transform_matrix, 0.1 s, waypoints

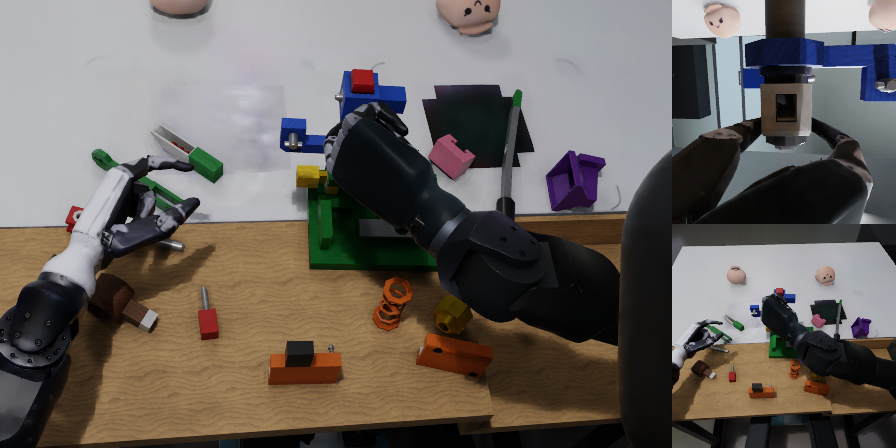R 514 34 230, 96 -14 -24, 15 99 1, 31, tips -3 93 169, -4 143 185, -16 93 120, -33 96 122, -55 97 120. L 488 220 158, 19 -98 -2, 97 18 15, 33, tips -1 109 159, 0 165 168, 8 104 106, 27 105 107, 46 109 110. Camera 3 195 849, 53 -16 -83, -9 -99 13
right matrix: -0.235 0.147 0.961 0.514 0.040 0.989 -0.141 0.034 -0.971 0.005 -0.238 0.230; gripper: 0.031; thumb: -0.003 0.093 0.169; index: -0.004 0.143 0.185; middle: -0.016 0.093 0.120; ring: -0.033 0.096 0.122; little: -0.055 0.097 0.120
left matrix: 0.141 0.972 0.187 0.488 0.047 0.182 -0.982 0.220 -0.989 0.147 -0.020 0.158; gripper: 0.033; thumb: -0.001 0.109 0.159; index: 0.000 0.165 0.168; middle: 0.008 0.104 0.106; ring: 0.027 0.105 0.107; little: 0.046 0.109 0.110

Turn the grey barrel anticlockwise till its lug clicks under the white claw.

right matrix: -0.238 -0.011 0.971 0.517 -0.014 1.000 0.008 0.027 -0.971 -0.012 -0.238 0.229; gripper: 0.000
left matrix: 0.132 0.974 0.182 0.490 0.043 0.177 -0.983 0.222 -0.990 0.138 -0.018 0.161; gripper: 0.037; thumb: 0.000 0.111 0.158; index: 0.000 0.164 0.168
